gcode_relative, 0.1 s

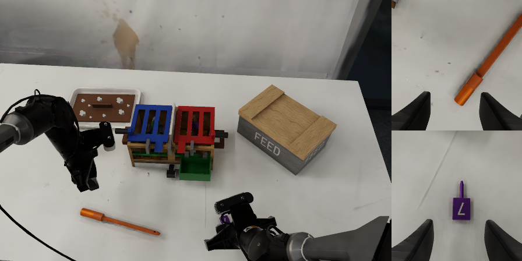R 192 -126 52, 56 26 -79, 42 -91 0, 47. L 256 214 126, -3 -14 -99, -92 -38 9, 45. Camera -152 -69 821, 63 5 -77, 8 -100 0

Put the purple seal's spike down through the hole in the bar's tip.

T1 G91 G1 X0.0 Y0.0 Z0.0 A0.0 B0.0 C0.0 S47.9
T2 G91 G1 X-3.9 Y-0.1 Z-3.6 A1.8 B-0.3 C-3.6 S43.8
